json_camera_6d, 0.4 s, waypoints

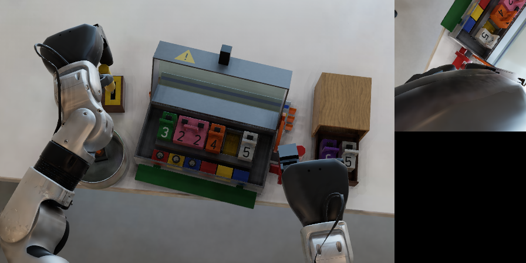R 145 69 908, -17 -2 99, -37 -93 -8, 11, tips -29 74 132, -26 89 124, -56 38 53. L -141 -93 944, 40 22 89, -10 -95 28, 15, tips 28 71 126, 28 93 123, 58 42 50. Camera 1020, 0 -30 -95
{"right": {"position": [0.145, 0.069, 0.908], "rotation": [-0.915, 0.374, -0.150, -0.366, -0.927, -0.080], "gripper": 0.011, "thumb": [-0.029, 0.074, 0.132], "index": [-0.026, 0.089, 0.124], "middle": [-0.056, 0.038, 0.053]}, "left": {"position": [-0.141, -0.093, 0.944], "rotation": [-0.909, 0.200, 0.365, -0.096, -0.954, 0.283], "gripper": 0.015, "thumb": [0.028, 0.071, 0.126], "index": [0.028, 0.093, 0.123], "middle": [0.058, 0.042, 0.050]}}

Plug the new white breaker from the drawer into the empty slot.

{"right": {"position": [0.216, 0.038, 0.938], "rotation": [-0.927, -0.094, -0.364, 0.067, -0.994, 0.087], "gripper": 0.022, "thumb": [-0.029, 0.072, 0.133], "index": [-0.027, 0.090, 0.124], "middle": [-0.056, 0.038, 0.053]}, "left": {"position": [-0.142, -0.095, 0.944], "rotation": [-0.909, 0.201, 0.364, -0.099, -0.955, 0.280], "gripper": 0.000, "thumb": [0.028, 0.072, 0.126], "index": [0.028, 0.094, 0.123], "middle": [0.058, 0.042, 0.050]}}
